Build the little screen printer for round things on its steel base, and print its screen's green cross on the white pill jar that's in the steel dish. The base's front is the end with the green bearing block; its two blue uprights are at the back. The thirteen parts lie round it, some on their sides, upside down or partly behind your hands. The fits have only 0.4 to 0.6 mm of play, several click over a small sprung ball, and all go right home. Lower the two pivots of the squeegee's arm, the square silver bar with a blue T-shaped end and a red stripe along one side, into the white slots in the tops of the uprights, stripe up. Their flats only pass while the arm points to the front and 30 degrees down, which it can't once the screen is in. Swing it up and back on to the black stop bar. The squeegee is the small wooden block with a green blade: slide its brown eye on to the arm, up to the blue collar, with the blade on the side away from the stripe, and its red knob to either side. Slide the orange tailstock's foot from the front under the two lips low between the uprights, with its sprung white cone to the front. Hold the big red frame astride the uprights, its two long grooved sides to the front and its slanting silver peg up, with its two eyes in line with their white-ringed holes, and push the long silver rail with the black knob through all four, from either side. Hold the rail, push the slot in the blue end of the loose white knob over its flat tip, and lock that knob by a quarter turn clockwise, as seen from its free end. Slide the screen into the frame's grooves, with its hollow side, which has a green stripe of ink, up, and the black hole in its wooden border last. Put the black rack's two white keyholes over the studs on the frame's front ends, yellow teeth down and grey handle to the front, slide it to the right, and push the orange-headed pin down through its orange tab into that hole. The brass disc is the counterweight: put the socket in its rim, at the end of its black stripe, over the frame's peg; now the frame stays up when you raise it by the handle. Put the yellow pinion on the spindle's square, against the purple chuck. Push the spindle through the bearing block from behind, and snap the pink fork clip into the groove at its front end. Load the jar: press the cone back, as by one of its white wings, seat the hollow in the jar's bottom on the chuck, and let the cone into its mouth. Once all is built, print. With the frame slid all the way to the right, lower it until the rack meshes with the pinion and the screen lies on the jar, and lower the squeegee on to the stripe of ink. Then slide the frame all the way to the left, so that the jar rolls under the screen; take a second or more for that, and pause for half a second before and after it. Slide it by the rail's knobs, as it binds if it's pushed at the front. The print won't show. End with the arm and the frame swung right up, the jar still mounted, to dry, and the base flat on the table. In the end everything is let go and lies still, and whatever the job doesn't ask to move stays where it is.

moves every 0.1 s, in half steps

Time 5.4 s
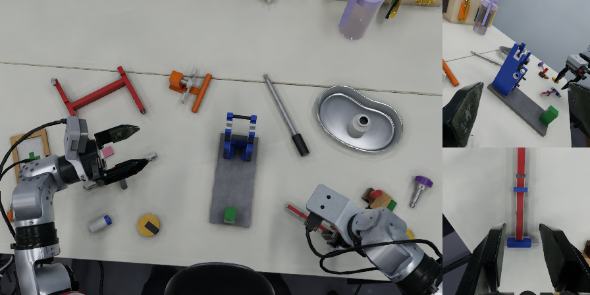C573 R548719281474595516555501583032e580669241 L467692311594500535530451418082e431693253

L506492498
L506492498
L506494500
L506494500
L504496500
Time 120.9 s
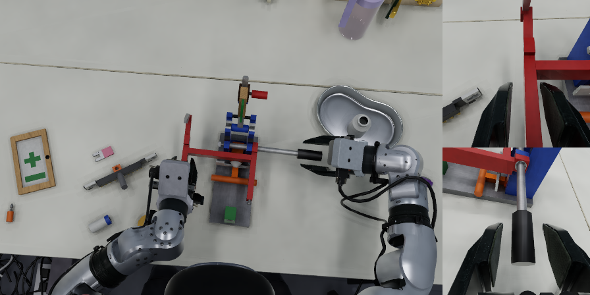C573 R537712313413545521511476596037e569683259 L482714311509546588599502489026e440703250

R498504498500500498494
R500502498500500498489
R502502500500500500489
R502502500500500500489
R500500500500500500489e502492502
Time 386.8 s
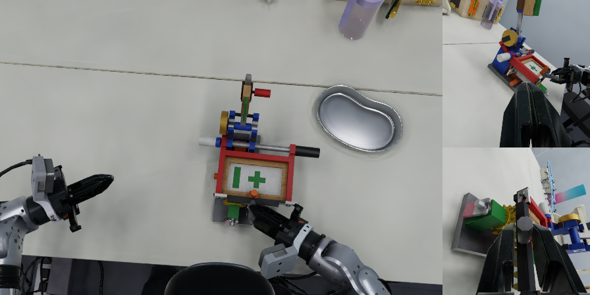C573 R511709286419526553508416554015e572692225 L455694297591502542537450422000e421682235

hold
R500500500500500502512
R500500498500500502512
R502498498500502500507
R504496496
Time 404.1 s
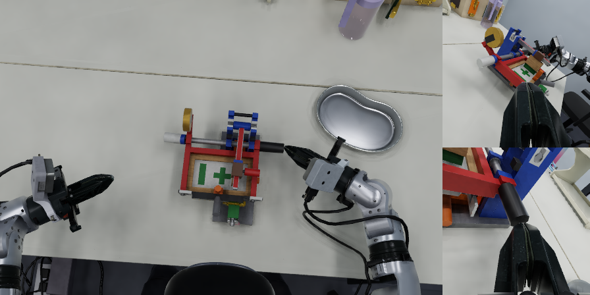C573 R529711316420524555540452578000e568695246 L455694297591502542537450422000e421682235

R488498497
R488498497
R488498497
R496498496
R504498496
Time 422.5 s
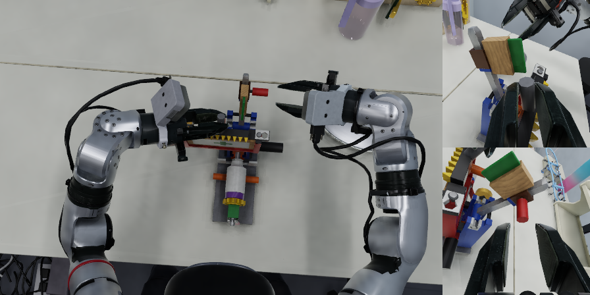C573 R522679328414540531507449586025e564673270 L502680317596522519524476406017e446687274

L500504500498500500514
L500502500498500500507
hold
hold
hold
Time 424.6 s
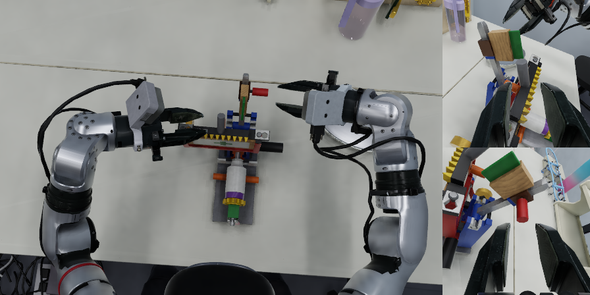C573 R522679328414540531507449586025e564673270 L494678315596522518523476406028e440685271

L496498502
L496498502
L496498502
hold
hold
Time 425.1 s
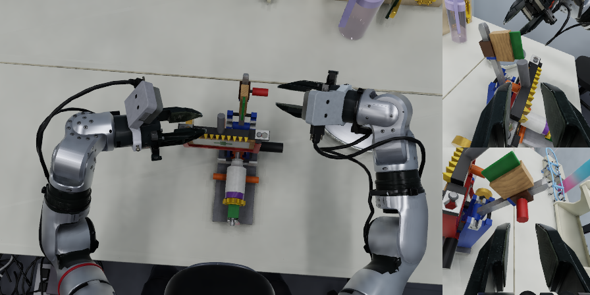C573 R522679328414540531507449586025e564673270 L493677315596522518523477406028e440685271

hold
hold
hold
hold
hold
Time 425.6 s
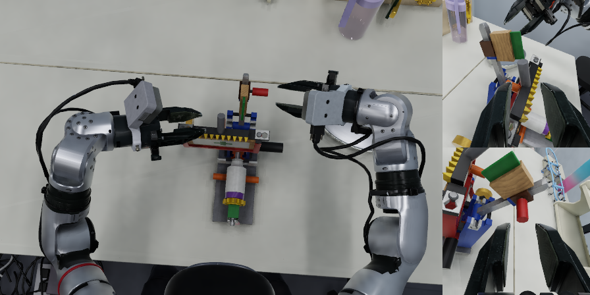C573 R522679328414540531507449586025e564673270 L493677315596522519524477406028e440685271

hold
hold
hold
hold
hold
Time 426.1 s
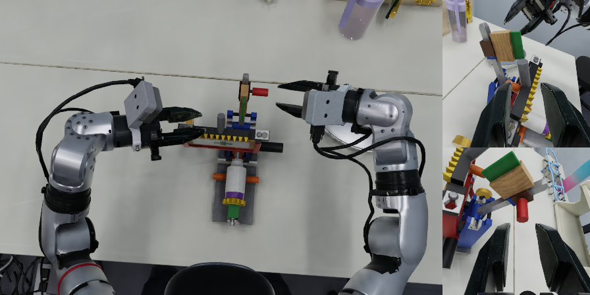C573 R522679328414540531507449586025e564673270 L493677315596522519524477406028e440685271

done
